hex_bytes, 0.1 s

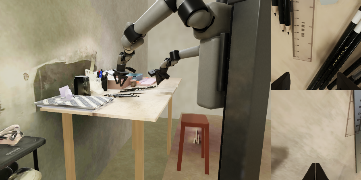R 161 206 1406, -26 89 38, -49 -46 74, 0. L -106 194 1307, -12 98 16, 59 20 -78, 46. Camera 268, 0 18 98, 100 0 0

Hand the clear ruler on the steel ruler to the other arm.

81186288680080480BFFF7FC7BA8407FE7FF7F77F4
